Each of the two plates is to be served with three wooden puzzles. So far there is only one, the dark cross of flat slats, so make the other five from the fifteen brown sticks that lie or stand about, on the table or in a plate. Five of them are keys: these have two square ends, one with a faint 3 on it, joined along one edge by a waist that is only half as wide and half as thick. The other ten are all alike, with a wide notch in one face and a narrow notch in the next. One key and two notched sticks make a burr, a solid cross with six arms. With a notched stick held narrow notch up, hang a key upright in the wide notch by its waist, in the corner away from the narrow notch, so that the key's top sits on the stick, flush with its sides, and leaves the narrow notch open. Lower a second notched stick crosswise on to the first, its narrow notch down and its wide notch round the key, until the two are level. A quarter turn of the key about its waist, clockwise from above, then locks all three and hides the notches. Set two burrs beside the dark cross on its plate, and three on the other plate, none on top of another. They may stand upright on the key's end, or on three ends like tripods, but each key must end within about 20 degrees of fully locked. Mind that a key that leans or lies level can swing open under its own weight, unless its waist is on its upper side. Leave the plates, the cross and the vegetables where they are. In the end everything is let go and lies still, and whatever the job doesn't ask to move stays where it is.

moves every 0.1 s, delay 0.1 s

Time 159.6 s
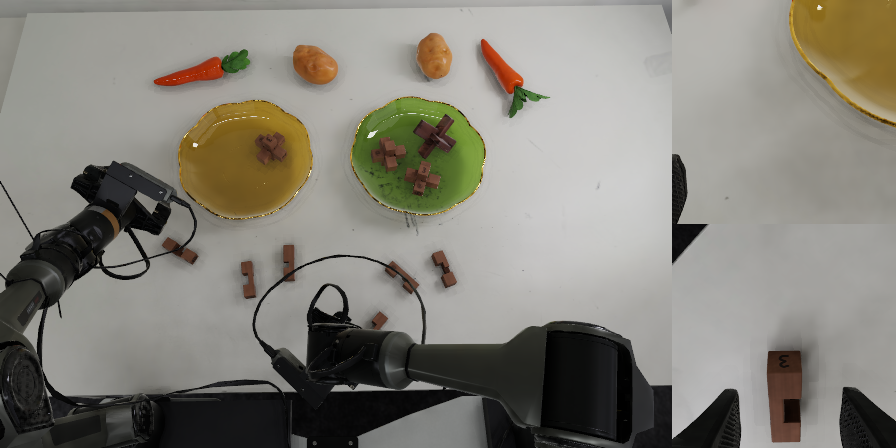C568 R512702280516597519424500565042 L423691338513567573587526459088

L527524428488504472500
L526528451490506483500
L522530473492508493500
L510520491496505500500
L503510497
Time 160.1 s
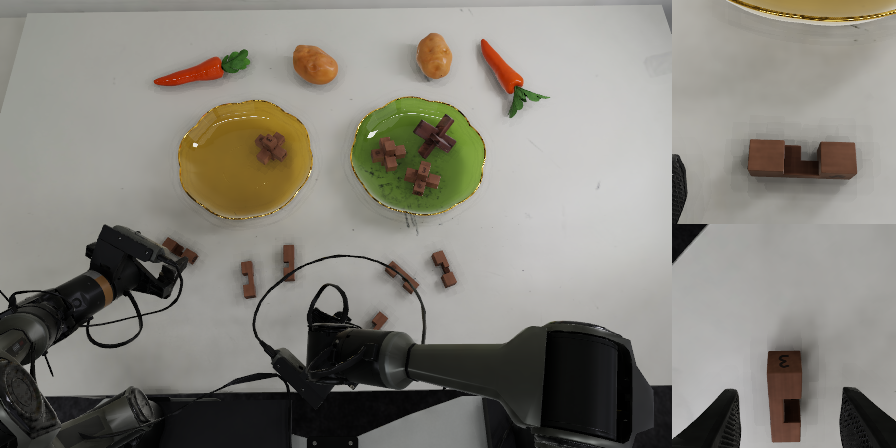C568 R512702280516597519424500565042 L431701319534570563588500452088

L500504499
L499504499
L498504500
L498503500
L498503499
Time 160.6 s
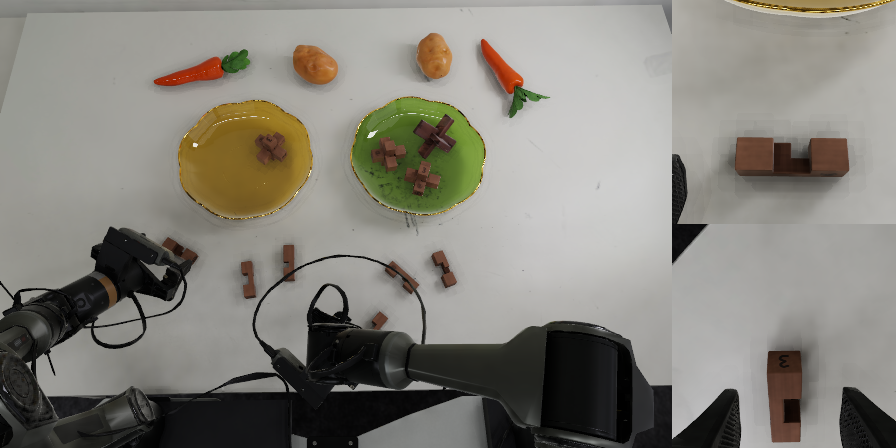C568 R512702280516597519424500565042 L432702318534570562587500451088

L499502500
hold
hold
hold
hold
